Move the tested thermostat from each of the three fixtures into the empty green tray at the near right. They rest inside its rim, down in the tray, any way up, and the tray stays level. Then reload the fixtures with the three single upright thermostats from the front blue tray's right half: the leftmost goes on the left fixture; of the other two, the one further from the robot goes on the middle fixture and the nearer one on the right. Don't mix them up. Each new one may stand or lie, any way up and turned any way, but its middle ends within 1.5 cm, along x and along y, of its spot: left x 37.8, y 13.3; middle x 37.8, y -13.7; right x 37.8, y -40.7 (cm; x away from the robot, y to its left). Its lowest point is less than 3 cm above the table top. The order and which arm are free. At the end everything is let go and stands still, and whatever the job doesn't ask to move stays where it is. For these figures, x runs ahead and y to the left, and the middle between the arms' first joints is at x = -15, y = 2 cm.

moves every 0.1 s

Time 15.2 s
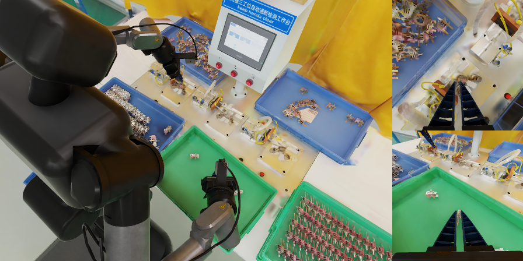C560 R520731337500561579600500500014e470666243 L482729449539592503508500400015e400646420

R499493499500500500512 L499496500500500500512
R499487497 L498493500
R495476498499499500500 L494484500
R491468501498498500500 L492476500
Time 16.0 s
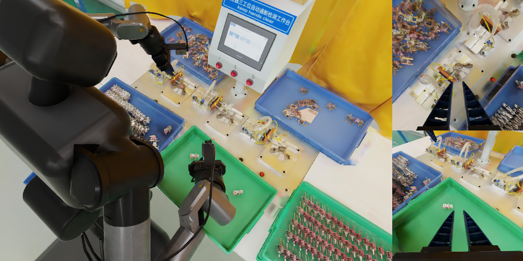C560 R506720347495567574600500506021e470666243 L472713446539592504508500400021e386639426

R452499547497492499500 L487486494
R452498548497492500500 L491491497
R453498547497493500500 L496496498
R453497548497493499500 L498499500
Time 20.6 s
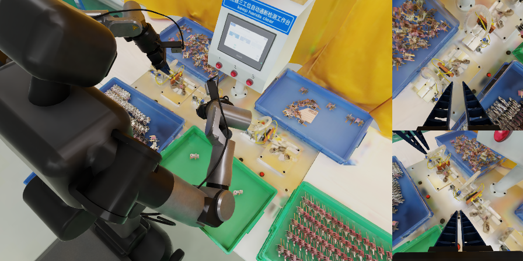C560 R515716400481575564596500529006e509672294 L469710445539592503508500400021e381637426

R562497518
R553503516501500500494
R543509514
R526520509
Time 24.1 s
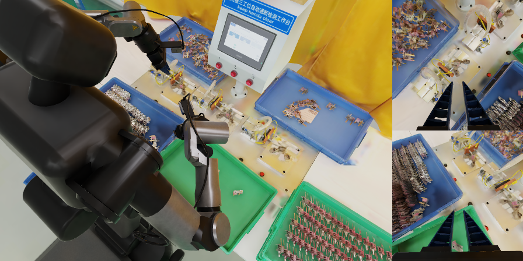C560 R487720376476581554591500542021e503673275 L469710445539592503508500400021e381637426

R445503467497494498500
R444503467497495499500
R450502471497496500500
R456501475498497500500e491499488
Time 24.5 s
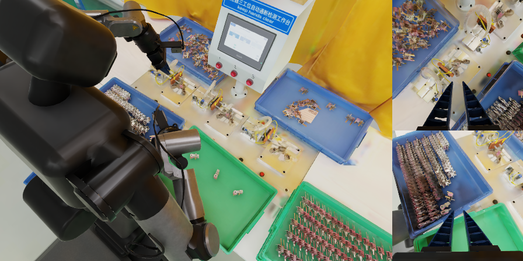C560 R467720364475583549588499547021e497674268 L469710445539592503508500400021e381637426

R471501483498498500500e500496493
R481501488498497500500
R493501495
R497500498
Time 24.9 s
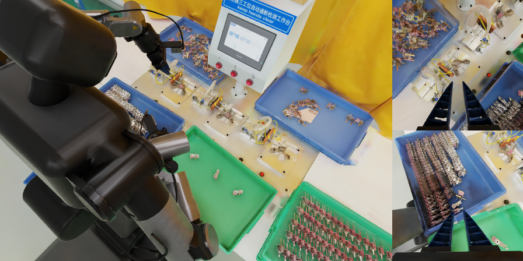C560 R460721360473584547587500549021e496674266 L469710445539592503508500400021e381637426

hold
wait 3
R498506504
R495511509
R492519514
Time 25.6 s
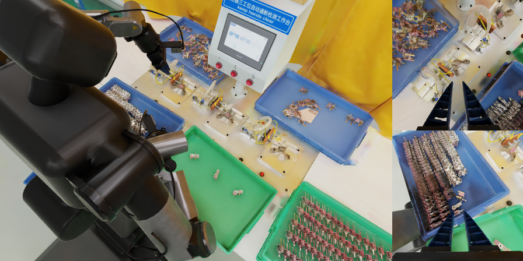C560 R459724362474584547587500549021e495676268 L469710445539592503508500400021e381637426

R491524517e497507513
R493520511e501503510
R496513506
R499506503
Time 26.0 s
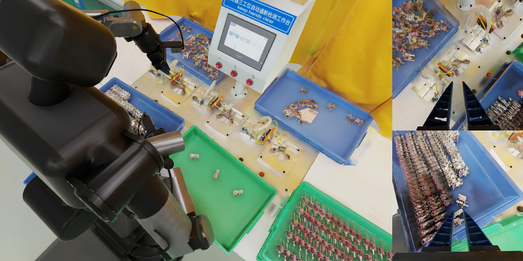C560 R456731366473584547587500549021e494677271 L469710445539592503508500400021e381637426

R500502501
hold
hold
hold
R500500501501500500478
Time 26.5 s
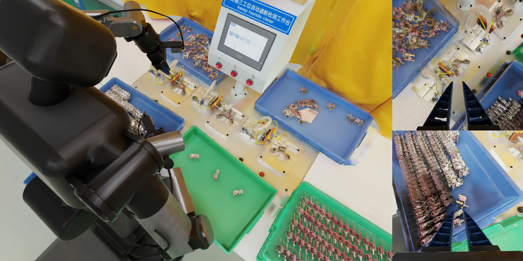C560 R456731366473584547587500549015e494677272 L469710445539592503508500400021e381637426

R500500500500500500478
R500501499500500500492
R500501499500500500494
R500501499500500500494
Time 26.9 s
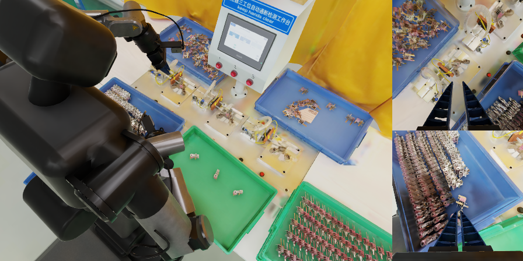C560 R456731366473584548587500549006e494677271 L469710445539592503508500400021e381637426

R500501499499500500494
R500494499
R500488499
R503473502
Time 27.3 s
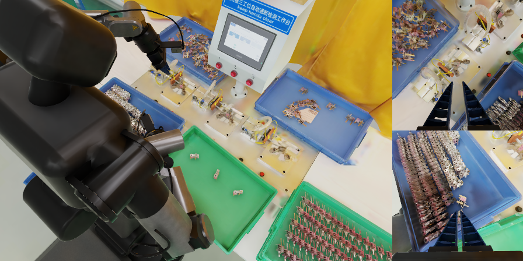C560 R456728366473584546587501549006e495677272 L469710445539592503508500400021e381637426

R507462501
R521465502502503499494e528487507
R532474502502505499494e535480501
R547486501501505498494
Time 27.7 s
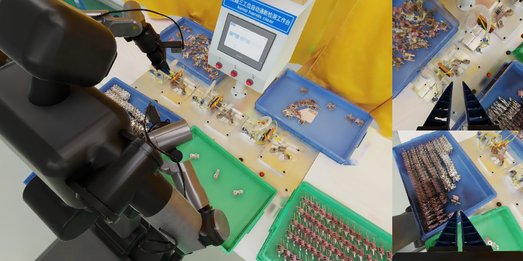C560 R465716366475584548589501545006e505672273 L469710445539592503508500400021e381637426

R558494501501507499494
R564499499500509499494
R565501498499509499494e521471483
R564500498500509499494e518473486
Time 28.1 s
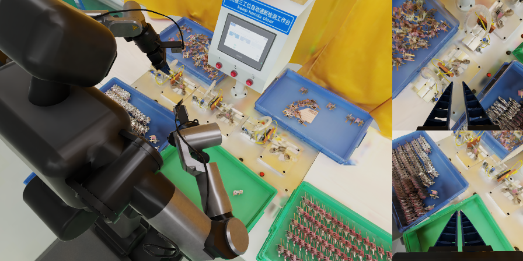C560 R490715366480584551594501535006e514661267 L469710445539592503508500400021e381637426

R565500498500509498494
R563501497499509499494
R563500498500508500494
R564499499500508500494
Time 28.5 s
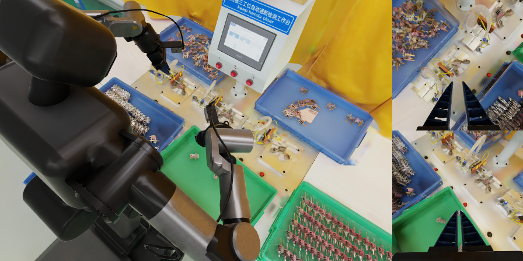C560 R515715366486584552597501524006e518654265 L469710445539592503508500400021e381637426

R564499498500509499494
R563498499500509499494
R562498499500509500494
R563497500501509500494e506502515
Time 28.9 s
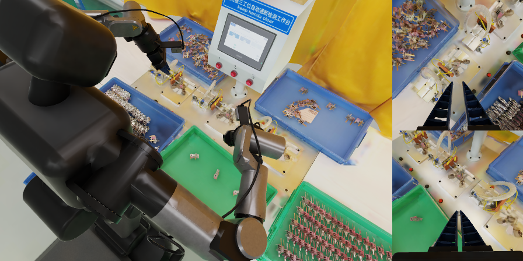C560 R541716366493584553599500513006e522651268 L469710445539592503508500400021e381637426

R563498499501509499494e507503518
R560498500500509500494
R560497500500508500494
R560497501501508500494
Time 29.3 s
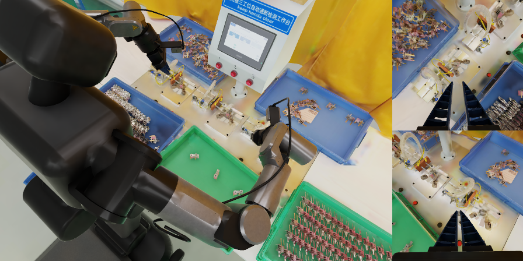C560 R567715365500584554600499501006e525650278 L469710445539592503508500400021e381637426

R560498501501509501494
R550504502500508501494
R541509503500506501494
R525519503501503501494
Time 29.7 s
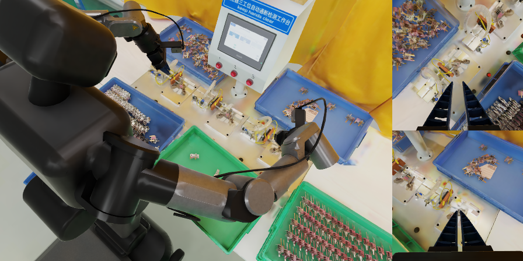C560 R587719365505584554600499492006e528648293 L469710445539592503508500400021e381637426

R513525503501503501494
R504524502
R500517503
R500511503
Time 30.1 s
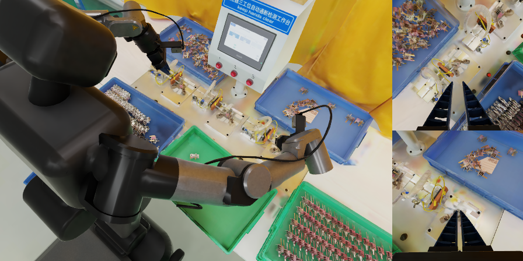C560 R589728365506584553599500490006e528648302 L469710445539592503508500400021e381637426

R499508502
R500503502
R500501502
R500499502
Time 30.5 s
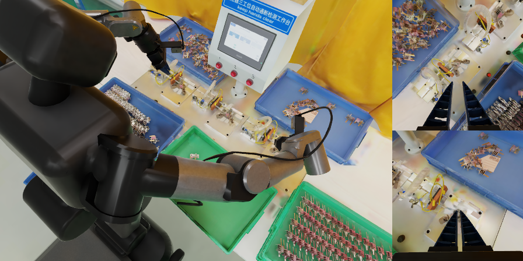C560 R589730366505584554599500490006e528648304 L469710445539592503508500400021e381637426

R500499502
hold
hold
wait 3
R500500501500500500516
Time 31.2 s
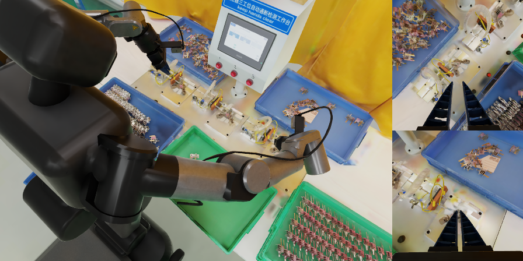C560 R589730366505584554599500490008e528648304 L469710445539592503508500400021e381637426

R500500501500500500516
R500494499500500500512
R500488496
R497478485
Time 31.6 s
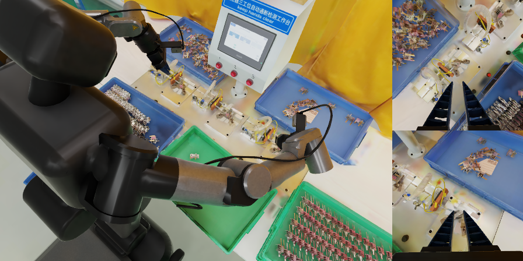C560 R588725366505584554599501489021e528648299 L469710445539592503508500400021e381637426

R494469478
R492469470
R489473467
R491483473
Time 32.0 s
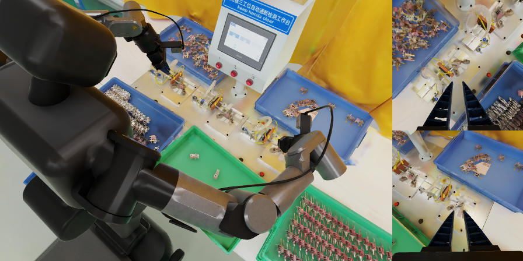C560 R586712356506584554599500489021e528647281 L469710445539592503508500400021e381637426

R494491482
R497496491
R499499496
R499501498
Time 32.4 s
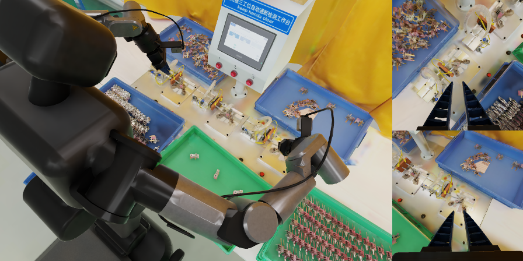C560 R585711352506584554599500490021e528645277 L469710445539592503508500400021e381637426

R499501498
hold
hold
hold
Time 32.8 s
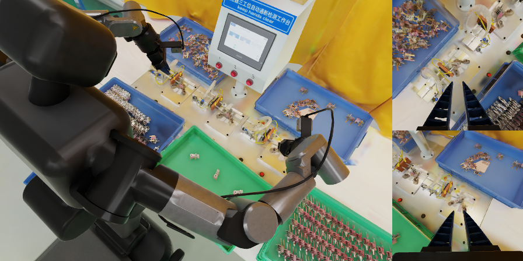C560 R585711352506584554599500490021e528646277 L469710445539592503508500400021e381637426

hold
hold
hold
hold
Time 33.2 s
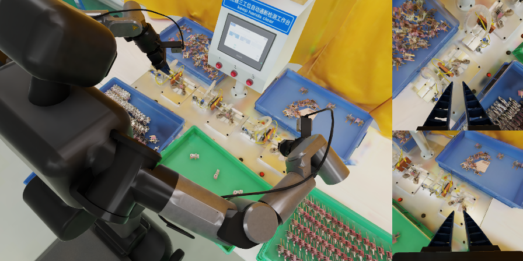C560 R585711352505584554599500490021e528645277 L469710445539592503508500400021e381637426

hold
hold
hold
hold
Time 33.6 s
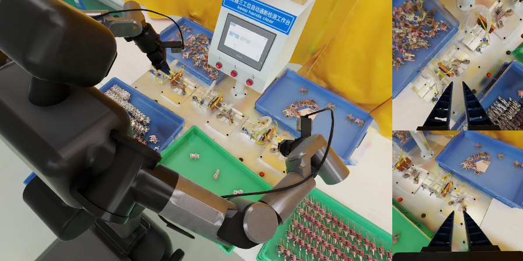C560 R585711352505584554599500490021e528645277 L469710445539592503508500400021e381637426

done
